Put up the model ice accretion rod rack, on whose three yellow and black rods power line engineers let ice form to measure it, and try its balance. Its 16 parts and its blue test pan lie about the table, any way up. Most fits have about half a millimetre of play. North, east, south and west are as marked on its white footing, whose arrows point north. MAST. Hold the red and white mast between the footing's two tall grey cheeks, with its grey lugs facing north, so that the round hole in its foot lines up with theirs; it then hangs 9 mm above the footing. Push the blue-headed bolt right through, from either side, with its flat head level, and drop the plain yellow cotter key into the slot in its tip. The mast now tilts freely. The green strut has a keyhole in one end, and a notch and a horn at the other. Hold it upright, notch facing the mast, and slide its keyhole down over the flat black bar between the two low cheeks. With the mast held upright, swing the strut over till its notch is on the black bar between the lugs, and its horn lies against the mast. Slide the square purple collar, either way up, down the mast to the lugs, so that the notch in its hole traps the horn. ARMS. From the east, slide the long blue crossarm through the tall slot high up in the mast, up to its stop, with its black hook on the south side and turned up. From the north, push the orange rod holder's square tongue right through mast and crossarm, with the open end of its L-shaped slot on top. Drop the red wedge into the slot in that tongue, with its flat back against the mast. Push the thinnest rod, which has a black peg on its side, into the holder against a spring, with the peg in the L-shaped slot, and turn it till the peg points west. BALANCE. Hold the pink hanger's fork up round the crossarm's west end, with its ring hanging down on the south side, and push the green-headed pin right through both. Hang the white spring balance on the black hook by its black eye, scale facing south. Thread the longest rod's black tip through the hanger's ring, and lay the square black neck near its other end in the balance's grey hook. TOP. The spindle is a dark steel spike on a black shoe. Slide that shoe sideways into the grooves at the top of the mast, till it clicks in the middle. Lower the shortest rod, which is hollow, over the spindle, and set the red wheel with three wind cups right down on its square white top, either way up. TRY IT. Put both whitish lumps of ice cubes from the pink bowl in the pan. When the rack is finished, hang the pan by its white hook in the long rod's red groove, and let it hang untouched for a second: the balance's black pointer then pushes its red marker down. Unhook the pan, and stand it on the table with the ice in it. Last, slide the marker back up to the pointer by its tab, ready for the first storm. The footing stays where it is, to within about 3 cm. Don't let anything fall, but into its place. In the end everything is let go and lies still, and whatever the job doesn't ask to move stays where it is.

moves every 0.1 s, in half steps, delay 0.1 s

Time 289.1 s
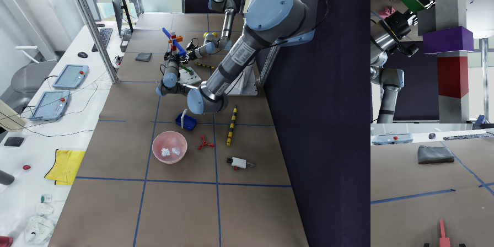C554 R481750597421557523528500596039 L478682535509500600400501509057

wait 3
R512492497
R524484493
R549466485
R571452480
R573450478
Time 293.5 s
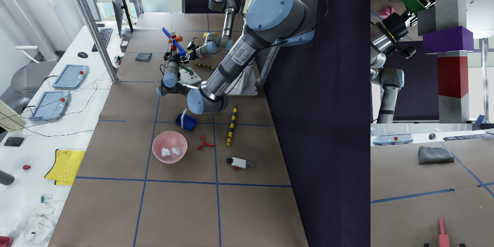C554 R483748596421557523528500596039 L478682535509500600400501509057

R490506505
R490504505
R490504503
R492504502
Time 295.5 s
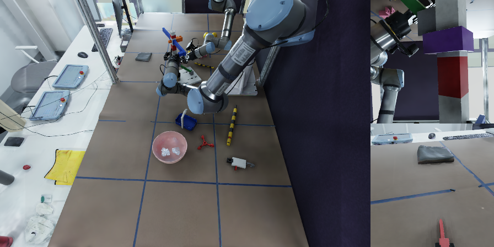C554 R481750597421557523528500596013 L478682535509500600400501509057

R500500500500500500487
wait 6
R500492500
R500486500
R500470500
R500456500
R500446500
R500438500
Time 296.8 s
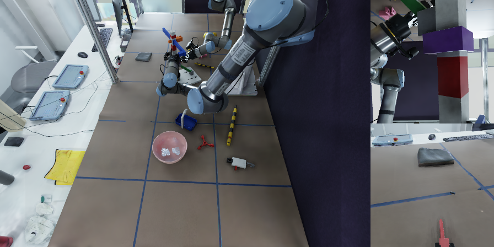C554 R481747597421557523528500596013 L478682535509500600400501509057

R500446500
R500452500
R500468500
R500480502
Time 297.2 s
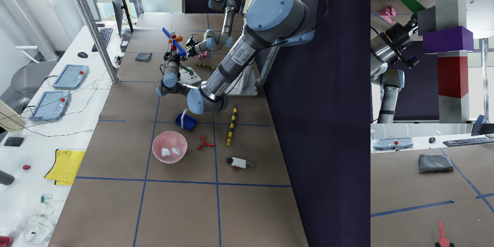C554 R481740597421557523528500596013 L478682535509500600400501509057

R500488502
R500494502
hold
hold
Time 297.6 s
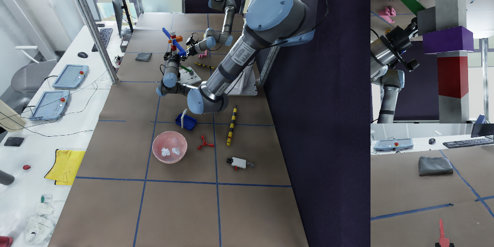C554 R481739597421557523528500596013 L478682535509500600400501509057

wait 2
R498486498502502496490
R498472494504502494490
R491436488509504487490
R485402481513504483490
R481368475517506477490
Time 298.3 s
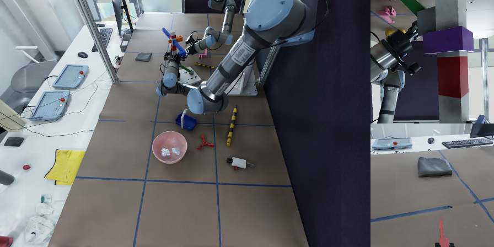C554 R480735596423558525529498596013 L478682535509500600400501509057

R476342471521508473490
R474326469522508471490
R481362477519506477490
R481358477519506477490
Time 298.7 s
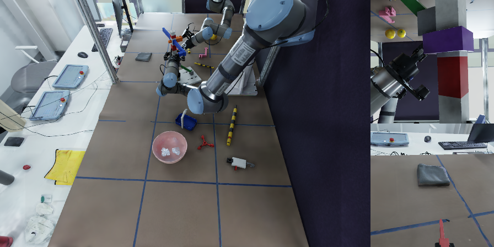C554 R478718593430564532531487594013 L478682535509500600400501509057

R481352477519508475490
R477336473521508473490
R474322471522510471490
R481360477517506477490
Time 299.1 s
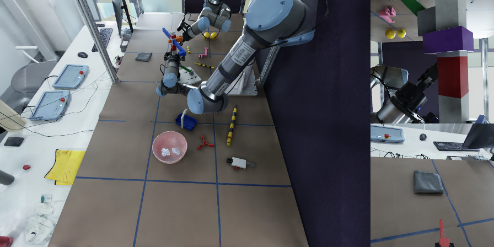C554 R475700590438568539531476592013 L478682535509500600400501509057

R481356477519508475490
R481350475519508475490
R478336471521508473490
R472326467522508467490
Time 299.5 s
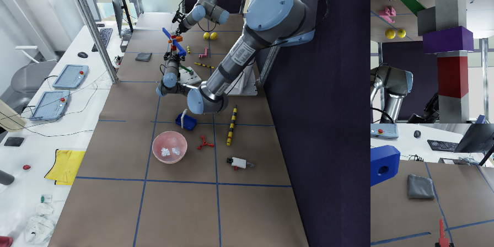C554 R472682587446570547531465588013 L478682535509500600400501509057

R477364473517506475490
R472364471517506471490
R462370464516508465490
R450366455516510457490
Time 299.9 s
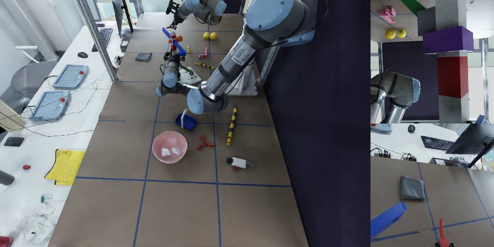C554 R469664584456572554529455584013 L478682535509500600400501509057

R437364443513510447490
R427364436511512441490
R428376430507508438490
R432390427503506438490
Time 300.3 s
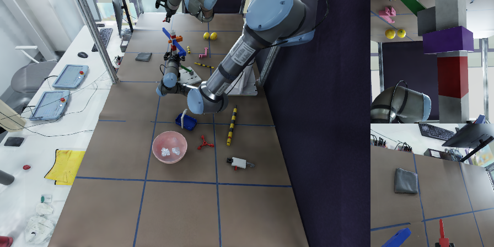C554 R462649578474576560522444580013 L478682535509500600400501509057

R450422431497502444490
R467452436493498452490
R479474441490496458490
R487490451488496467490
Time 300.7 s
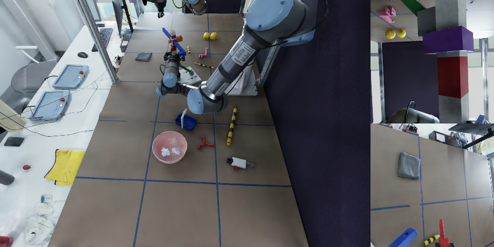C554 R456639570494580560509440580013 L478682535509500600400501509057

R491500452486494471490
R496506454484492471490
R497510452484492471490
R500512454485492473490
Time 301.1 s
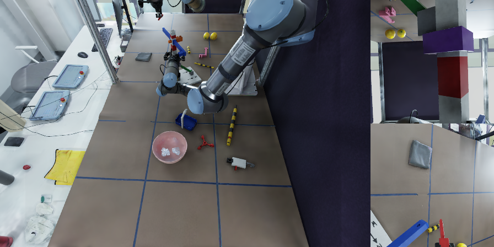C554 R455639564503583556499444583013 L478682535509500600400501509057

R502512454485492473490
R506514454483490473490
R507514452482490471490
R508512454483490473490
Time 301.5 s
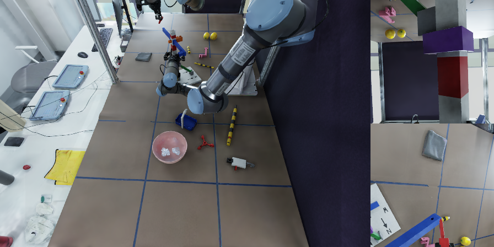C554 R455641559511585551490450586013 L478682535509500600400501509057

R510512453483490473490
R514510455483490473490
R516510455483490473490
R518510457483490473490
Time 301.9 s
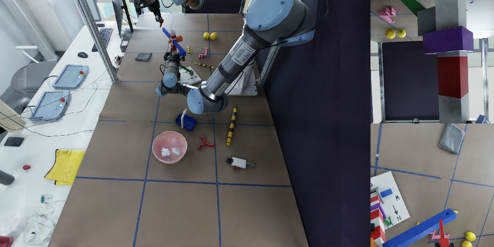C554 R457642554520587545481458589013 L478682535509500600400501509057

R518510455483488473490
R520510455483488473490
R520510455483488473490
R520508457483490475490
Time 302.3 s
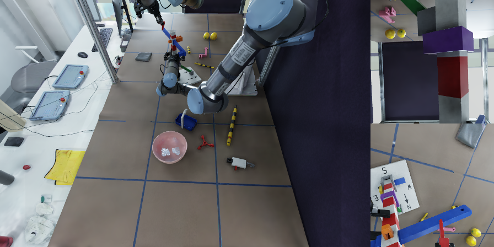C554 R459644549528587540473467590013 L478682535509500600400501509057

R520508459483490475490
R518506461485490477490
R516506465485492479490
R516506467487492481490
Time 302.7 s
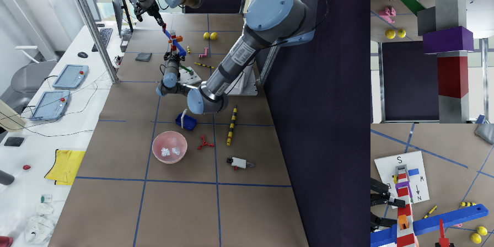C554 R461645544535587535466477591013 L478682535509500600400501509057

R514506469489492483490
R513504471489494485490
R511504479491494488490
R511504479493496488490
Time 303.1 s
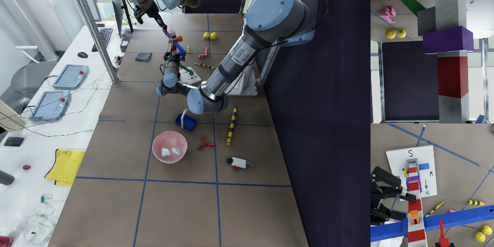C554 R463646541541586532462484591013 L478682535509500600400501509057

R509504481493496488490
R509504481493496488490
R509504481493496490490
R509504481493496490490
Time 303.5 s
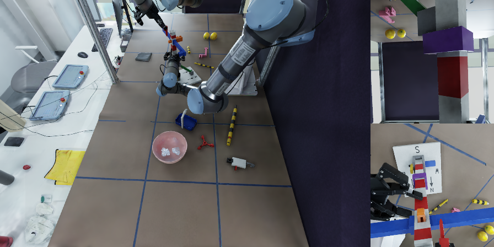C554 R464646539544584530459489591013 L478682535509500600400501509057

R509502481494496492490
R509502483496496492490
R509502483496496492490
R509502485496496492490
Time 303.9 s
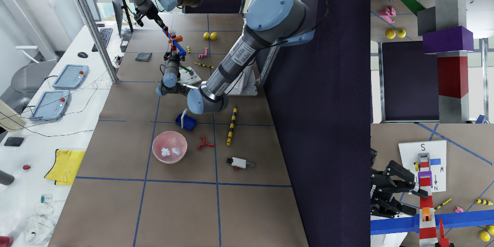C554 R464647537547584529458493590013 L478682535509500600400501509057

R507502486496496494490
R507504488496498494490
R507504488498498494490
R505502490
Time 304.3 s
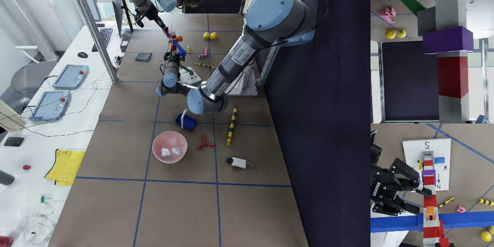C554 R465647536548583528457495590013 L478682535509500600400501509057

R507502490498498496490
R505502490
R507502490498498496490
R507502488498498494490
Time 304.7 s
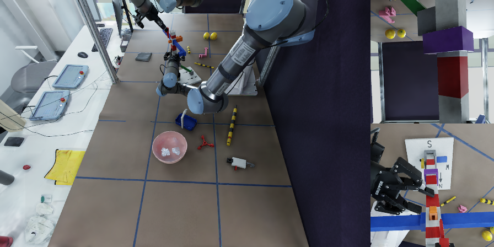C554 R465647535550582527456497590013 L478682535509500600400501509057

R507502488496498494490
R507502488496496494490
R507502488496496494490
R505502490
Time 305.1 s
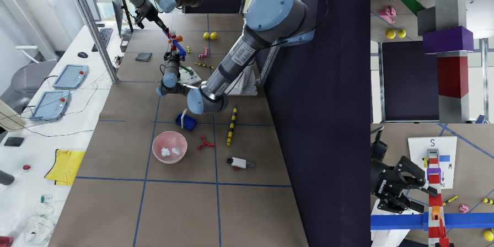C554 R466647534551582527455499589013 L478682535509500600400501509057

R504502492
R504500494
R504500496
R504500496
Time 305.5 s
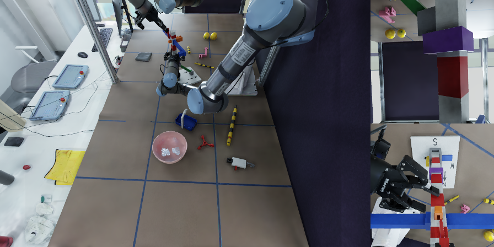C554 R466647534552581526455500589013 L478682535509500600400501509057

R504500496
R502500496
hold
hold
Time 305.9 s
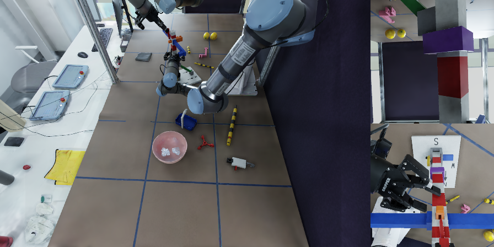C554 R467647533552581526454501589013 L478682535509500600400501509057

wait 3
R500502502
R502502504
R504504504502500502490
R506504504
R506506506
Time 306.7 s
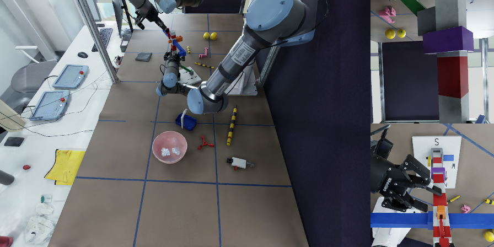C554 R467647533552581526454501589013 L478682535509500600400501509057

R506506506
R506506506502498502490
R508508506
R508508506
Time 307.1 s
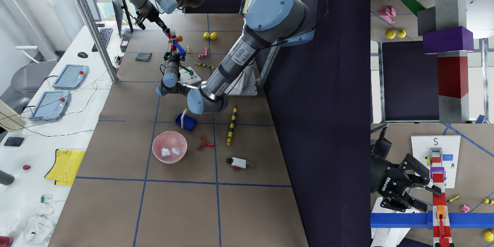C554 R467648533551582527454500589013 L478682535509500600400501509057

R508508506
R506506506
R504504504
R502504504
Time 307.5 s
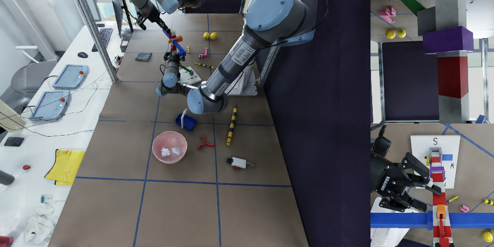C554 R468648533550582528453499588013 L478682535509500600400501509057

R500504504
R500504504
hold
hold
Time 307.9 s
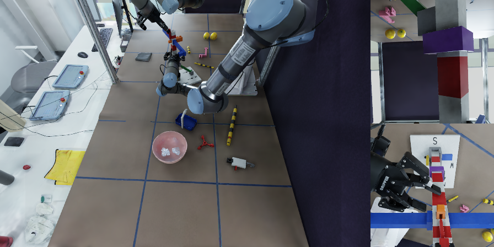C554 R468649534551582528453499588013 L478682535509500600400501509057

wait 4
R500500498
R500502498
R500504498
R500504498
R500506500
R500508500
R500508500
R500510500
R500510500
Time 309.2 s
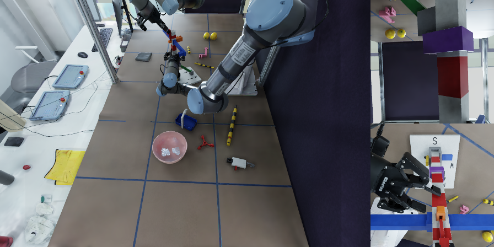C554 R468650534551582528453499588013 L478682535509500600400501509057

R500510500
R500508500
R500508500
R500508500
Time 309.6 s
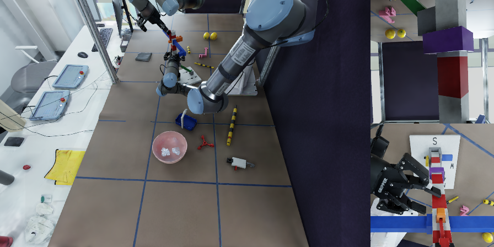C554 R469651534551582528453499588013 L478682535509500600400501509057

R500508500
R500510500
R500510500
R500510500
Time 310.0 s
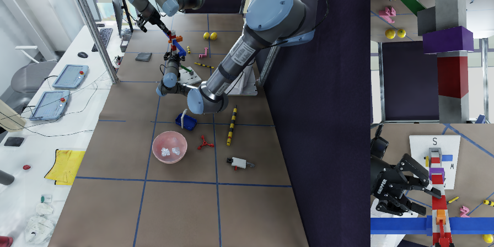C554 R469652534551582528453499588013 L478682535509500600400501509057

R500508500
R500508500
R500508500
R500508500
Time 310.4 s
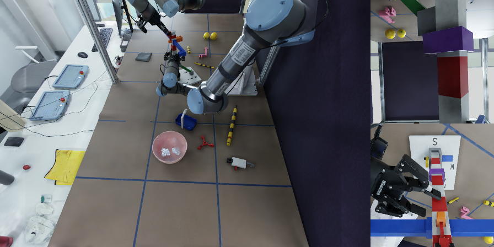C554 R468653534551582528453499588013 L478682535509500600400501509057

R500508500
R500508500
R500510500
R500508500
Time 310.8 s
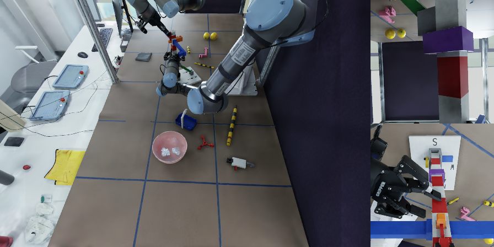C554 R468653534551582528453499588013 L478682535509500600400501509057

R500508500
R500508500
R500508500
R500508500
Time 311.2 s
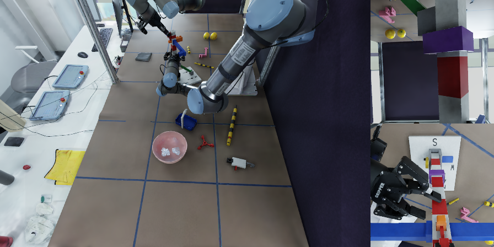C554 R468654534551582528453499588013 L478682535509500600400501509057

R500506500
R500504500
hold
hold
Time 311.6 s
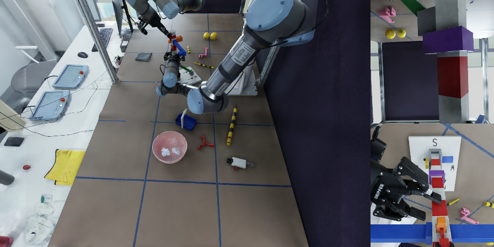C554 R468655534551582528453499588013 L478682535509500600400501509057

hold
R500500500502498500514
R500500500502498500513
R500500500502498500513
R500498500500500500513
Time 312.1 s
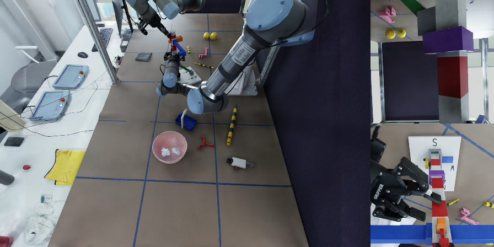C554 R469656534551581528453498588016 L478682535509500600400501509057

R500496498500500500505
hold
hold
hold
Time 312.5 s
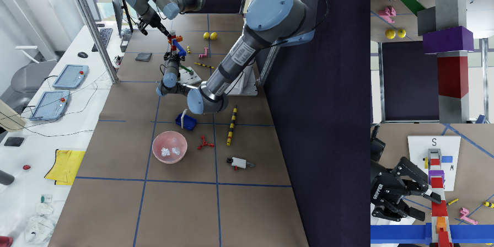C554 R469655534550581529453498588026 L478682535509500600400501509057

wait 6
R492488496
R484476493
R471444485
R461414478
R465388480
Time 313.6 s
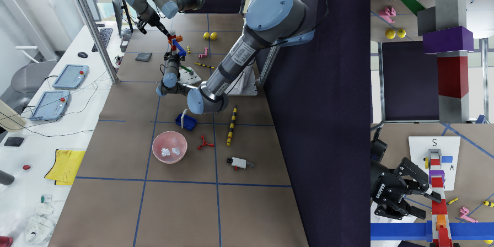C554 R467652533551581529453498588025 L478682535509500600400501509057

R471368483
R481378489
R490394495
R496426498
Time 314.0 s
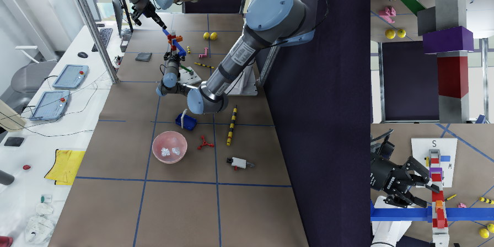C554 R463639531551581529453498588025 L478682535509500600400501509057

R498454500
R500474500
R500488500
R500494500
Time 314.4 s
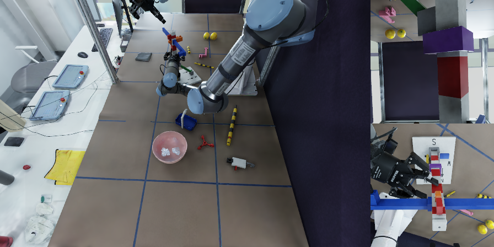C554 R463632531551581529453498588025 L478682535509500600400501509057

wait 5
R502502498
R510508495
R524516491498502502500
R543526486
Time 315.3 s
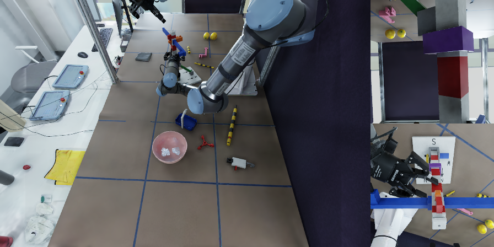C554 R463631531550581529453498588025 L478682535509500600400501509057

R565540483
R587548483498504502500
R607554486498506502500
R630558493496508500500
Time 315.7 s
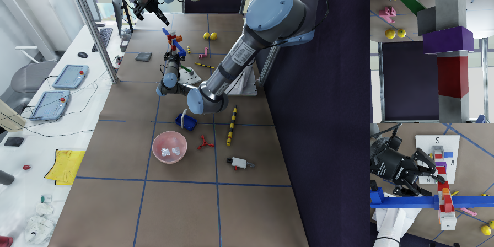C554 R469634529550582527454498589025 L478682535509500600400501509057

R648562504496508500500
R667562515496510500500
R680560531496510498500
R693558544496510498500
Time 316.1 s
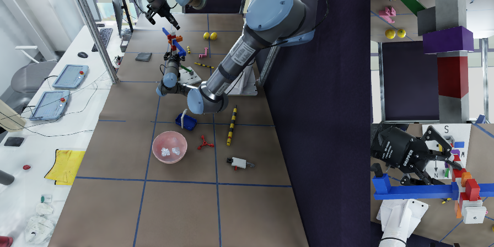C554 R486641529550583524457499590025 L478682535509500600400501509057

R699552560496510498500
R700546574496510496500
R699540586496510496500
R691534592496510496500
